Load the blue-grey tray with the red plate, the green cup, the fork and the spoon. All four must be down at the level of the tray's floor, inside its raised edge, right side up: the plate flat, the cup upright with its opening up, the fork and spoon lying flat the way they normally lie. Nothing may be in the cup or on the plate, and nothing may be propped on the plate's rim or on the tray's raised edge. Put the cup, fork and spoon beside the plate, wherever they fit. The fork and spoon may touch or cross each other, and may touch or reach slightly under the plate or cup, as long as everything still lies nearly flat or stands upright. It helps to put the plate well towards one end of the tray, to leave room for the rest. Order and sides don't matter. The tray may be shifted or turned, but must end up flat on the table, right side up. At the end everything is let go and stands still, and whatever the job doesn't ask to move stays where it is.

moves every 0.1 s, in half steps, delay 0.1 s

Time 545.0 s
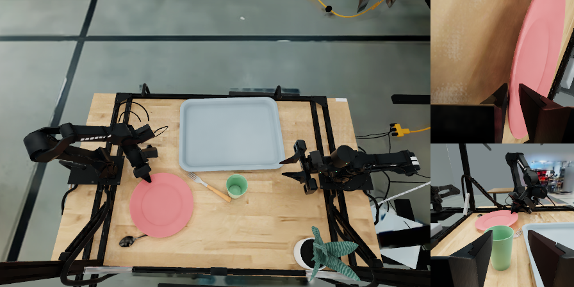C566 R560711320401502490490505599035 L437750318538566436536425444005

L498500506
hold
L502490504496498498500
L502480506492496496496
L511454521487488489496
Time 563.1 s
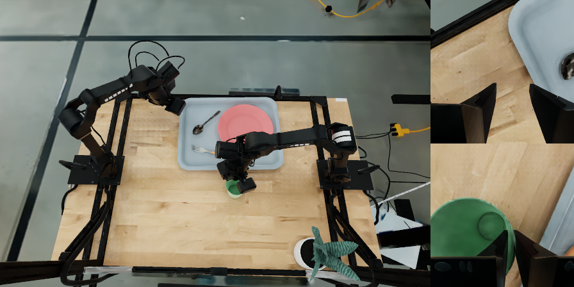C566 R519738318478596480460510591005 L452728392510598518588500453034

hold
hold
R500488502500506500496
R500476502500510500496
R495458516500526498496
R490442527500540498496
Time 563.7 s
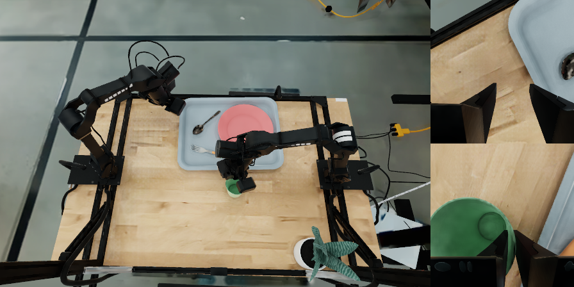C566 R518734319477596482467510594005 L452728392510598518588500453034

R476448565500558496496
R466464594500566496496
R461480614500570498496
R463490618500568500496
R467494620502568502496
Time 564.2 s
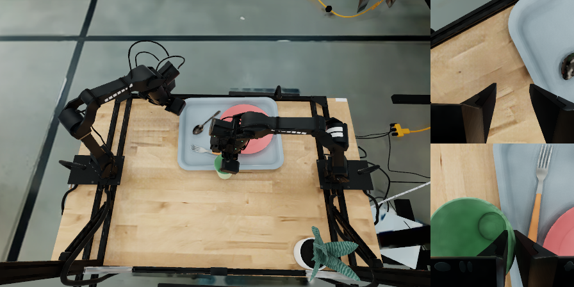C566 R510725342473596498522508597005 L452728392510598518588500453034

R469494620502568506496
R473496621502570508496
R477496621499572512496
R484514597500568506496
R488528569498564500496
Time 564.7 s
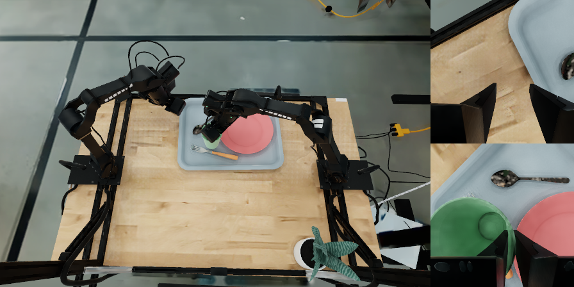C566 R503726372472595517574510567005 L452728392510598518588500453034

R492542532496540496496
R497546510496520496496
R500536500
R500524498
R500514500
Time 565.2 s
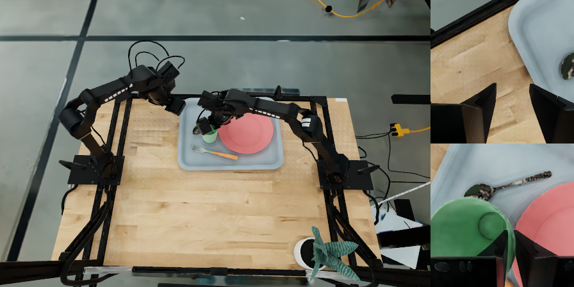C566 R503735375479596521586508551005 L452728392510598518588500453034

R500512500
R498506500
hold
hold
hold
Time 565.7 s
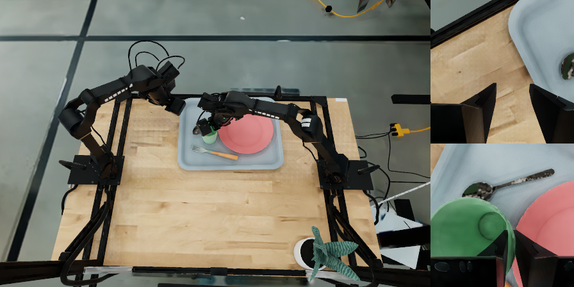C566 R502736375479596521586508551005 L452728392510598518588500453034

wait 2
R500500500500500500532
R502498500500500500532
R500500500500500500524
R500502500500500498505
R502494500
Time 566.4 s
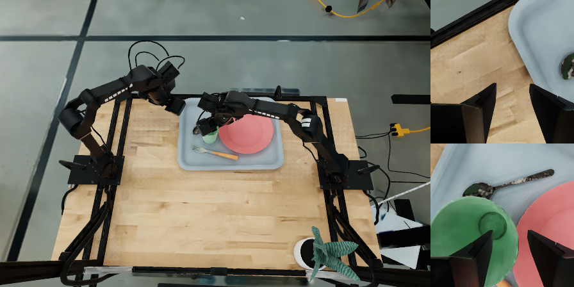C566 R502736375479596521586508551035 L452728392510598518588500453034

R502486498
R506468496
R510454493
R535436484
R555424477
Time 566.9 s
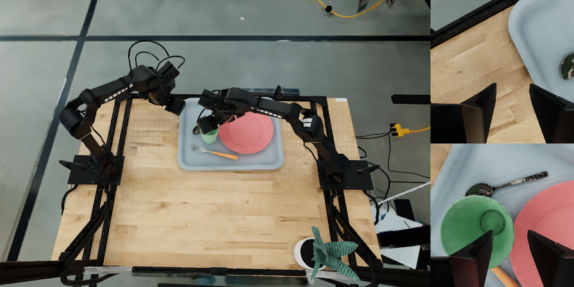C566 R505728374480596521586507551035 L452728392510598518588500453034

R566432474
R566446472
R549466479
R533480488
R514492495
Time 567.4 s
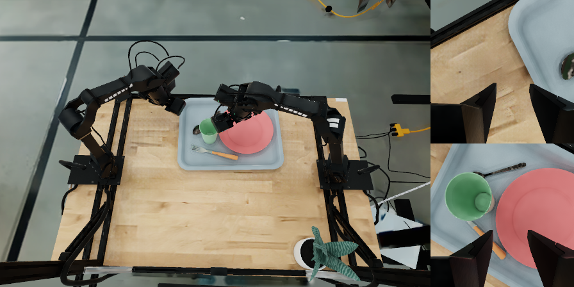C566 R518715368479596521585507551035 L452728392510598518588500453034

R504498498
hold
hold
hold
hold
